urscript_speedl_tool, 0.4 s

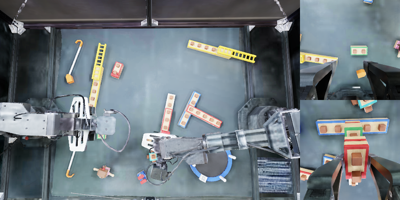R 45 752 -65, 1 100 0, -97 1 22, 31. L -189 649 -3, 17 99 0, -1 1 -100, 43. Camera 853, -1 99 11, 100 1 0

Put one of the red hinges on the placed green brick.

speedl(in_tool([0.007, -0.007, 0.017, -0.01, 0.01, 0.01]), a=5) # right
rq_move(255) # right
speedl(in_tool([0.000, 0.000, 0.000, 0.00, 0.00, 0.00]), a=5) # left
rq_move(73) # left
